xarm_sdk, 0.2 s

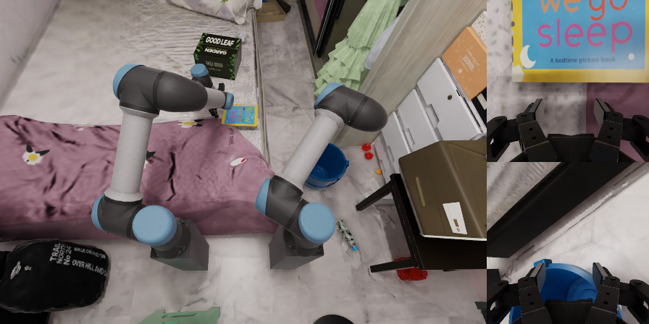R 646 -452 334, -22 54 -81, 80 -37 -47, 55. L 711 111 466, -2 -21 -98, -100 5 1, 60. Camera -188 -16 1557, 47 -1 -88, -2 -100 0
right.set_servo_cartesian([646.2, -452.2, 333.9, -150.1, -20.4, 53.7])
right.set_gripper_position(552)
left.set_servo_cartesian([711.0, 111.0, 465.9, 179.7, -11.9, -93.1])
left.set_gripper_position(598)

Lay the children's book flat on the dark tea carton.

right.set_servo_cartesian([656.3, -357.9, 387.3, -126.1, -25.2, 32.3])
right.set_gripper_position(550)
left.set_servo_cartesian([712.5, 109.4, 465.6, 179.9, -11.9, -93.1])
left.set_gripper_position(600)
